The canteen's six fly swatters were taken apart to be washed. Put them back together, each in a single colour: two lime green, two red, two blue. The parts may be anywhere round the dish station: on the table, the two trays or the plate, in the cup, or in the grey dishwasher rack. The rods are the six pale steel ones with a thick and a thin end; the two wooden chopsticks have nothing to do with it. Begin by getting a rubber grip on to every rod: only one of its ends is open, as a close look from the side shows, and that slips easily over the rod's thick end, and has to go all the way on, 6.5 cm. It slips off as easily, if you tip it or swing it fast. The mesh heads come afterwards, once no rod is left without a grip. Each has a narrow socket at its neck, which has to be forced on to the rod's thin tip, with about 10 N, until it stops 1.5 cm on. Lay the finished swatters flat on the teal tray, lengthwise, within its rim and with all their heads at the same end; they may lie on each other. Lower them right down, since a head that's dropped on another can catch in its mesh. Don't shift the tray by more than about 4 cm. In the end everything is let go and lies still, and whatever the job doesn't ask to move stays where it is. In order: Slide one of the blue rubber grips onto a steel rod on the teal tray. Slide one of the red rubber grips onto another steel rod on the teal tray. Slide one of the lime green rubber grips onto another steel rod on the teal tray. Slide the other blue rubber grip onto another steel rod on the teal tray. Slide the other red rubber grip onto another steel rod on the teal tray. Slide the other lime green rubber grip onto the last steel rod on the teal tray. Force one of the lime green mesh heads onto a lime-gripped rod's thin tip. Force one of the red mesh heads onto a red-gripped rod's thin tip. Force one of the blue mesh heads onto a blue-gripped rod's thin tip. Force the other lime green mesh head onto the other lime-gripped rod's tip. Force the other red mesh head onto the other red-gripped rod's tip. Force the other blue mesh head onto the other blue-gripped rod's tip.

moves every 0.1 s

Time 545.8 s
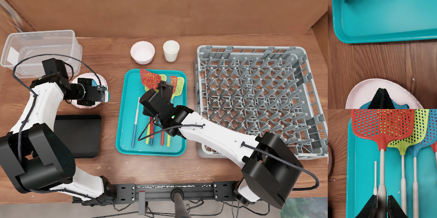C571 R489672319470576558590543490009 L437674330539585536491542410000

R487506509510503481492 L463517495486493513500
R486507508509502483492 L467515495488494511500
R485509506510502481492 L466519495486495514500
R485510507510503478492 L466522494484496516500
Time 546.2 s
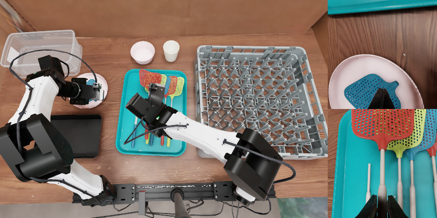C571 R486675319485577562596526491009 L427679331527593526493529405000

R481512506511503476492 L470527494483500519500
R480514506512504476492 L476529492482503520500
R484517507511504481492 L484529492481503520500
R488519508511503487492 L490529494480502520500
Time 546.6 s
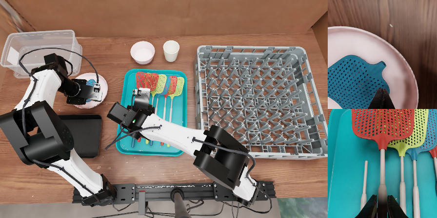C571 R480681318503575566600503492009 L419688330511599510489511401000

R494522508508503492492 L497526495485501515500
R497524506506502495492 L498522495491500510500
R495526505505501498492 L497515495495499506500
R497528503504501498492 L499514495497499504500
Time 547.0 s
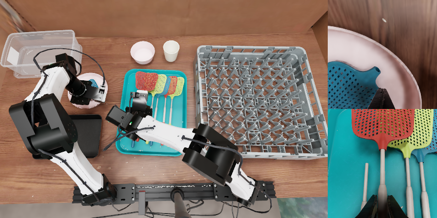C571 R478686320505571570599503490009 L418693330503600502488503401000

R503531499502500496492 L501514493496500503500
R507532495501499494492 L503514490495500502500
R507528495501499494492 L504513489494500502500
R505525497501499494492 L505512489495500501500
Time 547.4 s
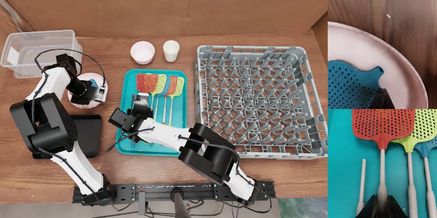C571 R479691320504571571599504490009 L418695331501600503488503401000

R504523497500499494492 L509510494495501501500
R504523497500499494492 L513509498495502501500
R504521497500499494492 L516509502495503501500
R504519497500499494492 L517505508497503502500
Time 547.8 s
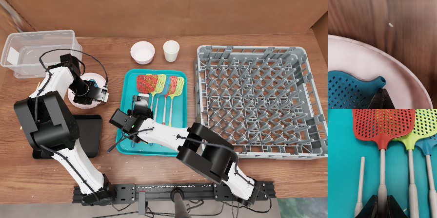C571 R479693320504571571599504490009 L420696332502600502486502401000

R504517497500499494492 L515502510498503502500
R503516497500499494492 L515503509497503502500
R503516497500499494514 L514504509496503501500
R503516497500499494513 L513504510496503501500
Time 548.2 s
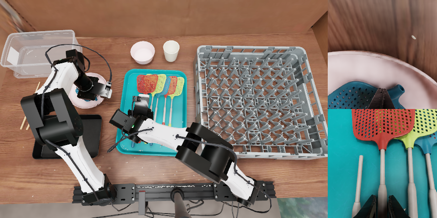C571 R479694320506571570600502490015 L423697337501600502482502402000

R502512498501499495510 L512503511497503502500
R501506499501500497500 L512503511497503502500
L510502506497502502500
L508503500497501502500
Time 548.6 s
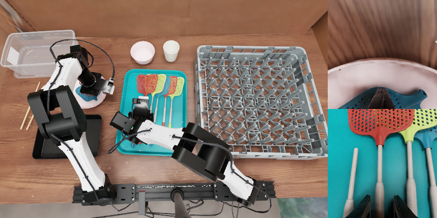C571 R480697320508570571600498491020 L425697341501600502480502402000

R496489503 L505493497497501502500
R492479506 L505484497497501502500
R491471506 L506476501498503502521
R492467504502500504500 L508473504499504502521
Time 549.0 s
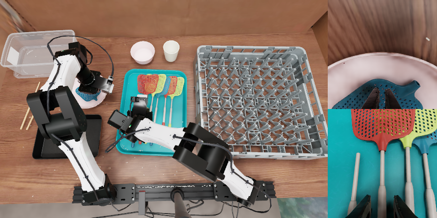C571 R480694320510571570599495491020 L425692341502600500480500402014

R498474501501500503500 L510471506499506502513
R498473500502500505500 L512472506499508502500
R488474498503500505507 L510483504499507502500
R481475495504500505507 L508495500498505502500
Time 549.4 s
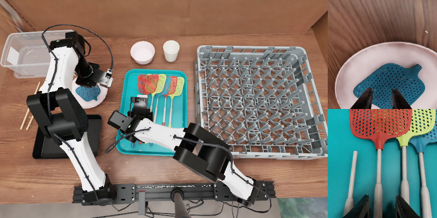C571 R480693319511571570599492492025 L427683344501600502476502403021

R480476496504500506500 L506502496497504501500
R478480499504501507500 L506503495497503501500
R484488500503502505500 L506503496497503501500
R485492500503502505500 L506503496497502501500
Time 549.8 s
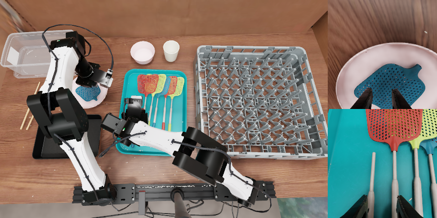C571 R475689317508569572600495493027 L427683344501600502474502403021

R486496499502502504500 L505503496497502501500
R490496500501502503500 L503503498
R492497501501502504500 L500502499
R493498502501502504500
